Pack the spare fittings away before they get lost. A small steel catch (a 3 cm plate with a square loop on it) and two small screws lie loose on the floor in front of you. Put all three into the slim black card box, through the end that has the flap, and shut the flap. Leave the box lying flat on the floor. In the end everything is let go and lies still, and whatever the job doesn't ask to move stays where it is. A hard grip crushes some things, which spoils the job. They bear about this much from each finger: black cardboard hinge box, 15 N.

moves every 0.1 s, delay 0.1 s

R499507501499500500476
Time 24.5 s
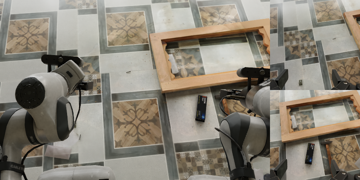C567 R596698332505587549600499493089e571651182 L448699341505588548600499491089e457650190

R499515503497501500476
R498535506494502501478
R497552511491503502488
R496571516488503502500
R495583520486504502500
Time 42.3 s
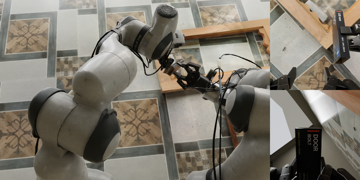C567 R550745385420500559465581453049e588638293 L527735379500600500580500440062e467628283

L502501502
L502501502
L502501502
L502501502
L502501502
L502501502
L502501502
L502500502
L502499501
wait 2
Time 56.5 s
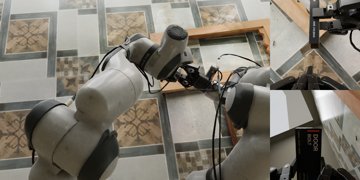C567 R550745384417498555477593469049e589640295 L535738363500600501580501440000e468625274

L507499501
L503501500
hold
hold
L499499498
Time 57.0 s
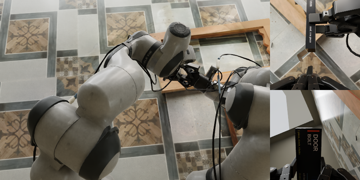C567 R550745384417498555477593469049e589640295 L537738364500600500580500440000e468626275

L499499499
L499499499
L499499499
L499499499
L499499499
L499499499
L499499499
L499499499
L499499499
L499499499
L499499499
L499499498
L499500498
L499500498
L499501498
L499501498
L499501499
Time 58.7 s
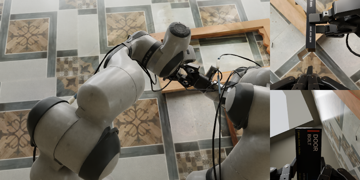C567 R550745384417498555477593469049e589640295 L537737363500600500580500440000e468626275

hold
hold
hold
L496500501500494500520
L492500502500489500520
L482500505500475500517
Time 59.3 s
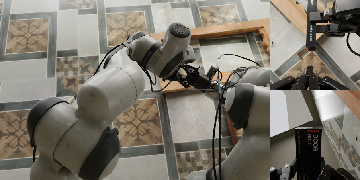C567 R550745384417498555477593469049e589640295 L536737363500600500582500442007e468625275

L472500509500464499508
L463503513500451499500
L458505516500443499500
L460517522500436499500
L465528527501432499500
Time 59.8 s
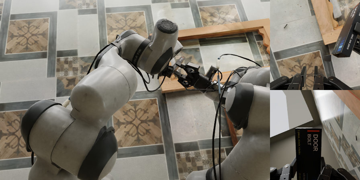C567 R550745384417498555477593469049e589640295 L523739368499600499600501501020e466625275

L471542534501430499500
L476554541501430499500
L478562546501430500500
L478565549501430501500
L479564553501430501500
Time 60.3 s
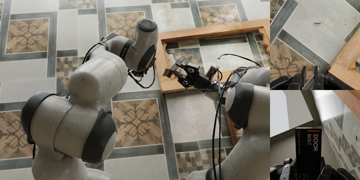C567 R550745384417498555477593469049e589640295 L511754378501600498559501580020e466629285

L481563555502430501500
L481562556502431502500
L481563556501431502500
L483558552501437502500
L486554549501442501500
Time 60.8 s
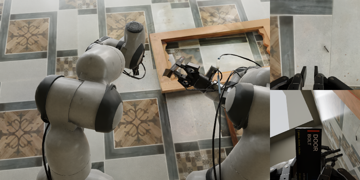C567 R550745385417498555477593469049e589640295 L501774392500600498473502596020e468638301

L491543541502456501500
L495534534502468501500
L500522526502482501500
L503514520502491501500
L503510516502496501500
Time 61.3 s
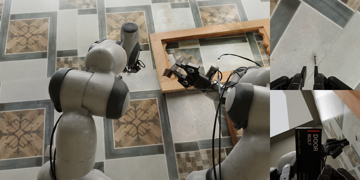C567 R550745385417498555477593469049e589640295 L498784400500600498438502578020e471646309

L503508513
L502508511
L501509511
L501509510
L501507507
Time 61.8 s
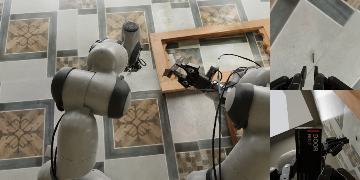C567 R550745384417498555477593469049e589640295 L499785402499600499436501576020e472648310

L501505505
L501501502
hold
L500497499
L499498499
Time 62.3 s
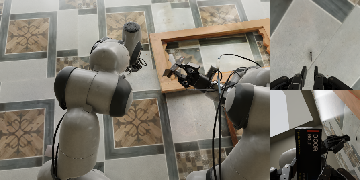C567 R550745384417498555477593469049e589640295 L499786404499600500436500577020e473650312

L499498498
L499498498
L500498498
L500498498
L500498498
L500498498
L500498498
L500498498
L500498498
L500499497
L500500497
L500500497
L499500497
L499500497
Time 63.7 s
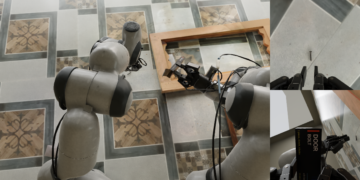C567 R550745385417498555477593469049e589640295 L499786404499600500436500577020e473649312

hold
hold
hold
hold
hold
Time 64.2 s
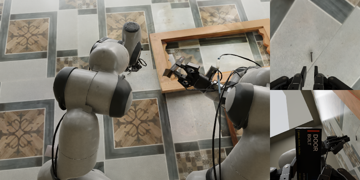C567 R550745385417498555477593469049e589640295 L499786403499600499436500577020e473649311

L500503500
L499505500
L498508499500499499500
L498510499
L497513500501498500500
L496516501501498500500
L496520502
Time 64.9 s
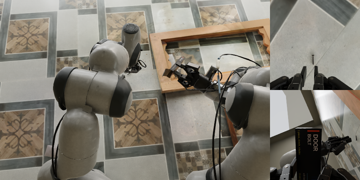C567 R550745385417498555477593469049e589640295 L499787401500600499435501576020e473649311

L497524503501498500500
L498524505e509514510
L499523506e510515510
L500518507
L501514507
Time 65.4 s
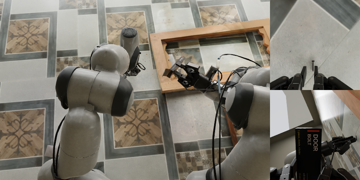C567 R550745385417498555477593469049e589640295 L497793400500600498432501574020e474651313

L501511508
L500510508
L500509509
L500509508
L500509508
L500509508
L501508508
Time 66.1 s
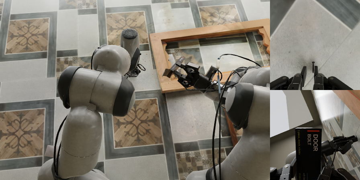C567 R550745385417498555477593469049e589640295 L497795400500600499433501574020e475652313

L501506507
L501503506
L501502504
hold
hold
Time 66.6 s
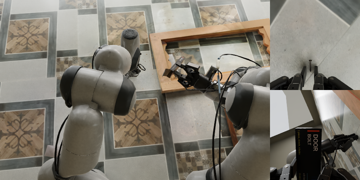C567 R550745385417498555477593469049e589640295 L498796402500600500433500575020e476653314

L500501498
L499501497
L499501497
L499501497
L499500497
L499500497499500500480
L499500497499500500480
L500500497499500500482
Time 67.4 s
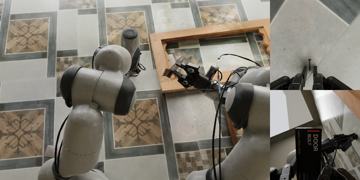C567 R550745385417498555477593469049e589640295 L498796403500600500433500575013e476654314

L501500497499500500492
L502500497
L502500497
L502500497
L502500497
L502500497
L502500497
L502500497
L502500497
L502500497
L502500497
L502500497
L502500497
L502500497
L502500497
L502500497
L502496497
L502492497
L502485497
L502478497
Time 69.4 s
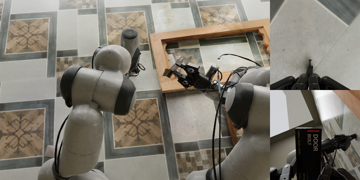C567 R550745385417498555478593469049e589640295 L497796403500600500433500575002e476654314

L501474498
L501471500
L500473501
L499477500
L498482500
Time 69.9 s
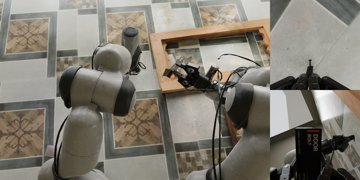C567 R550745385417498555478593469049e589640295 L498792402500600499434501575002e476652313

L498485499
L498486499
L498486499
L498486499
L498489498
L498494497
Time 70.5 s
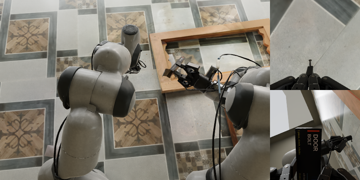C567 R550745385417498555478593469049e589640295 L498789403500600499434501575002e475651312

L498499497
L498502498
L499503500
L500502502
L500501503
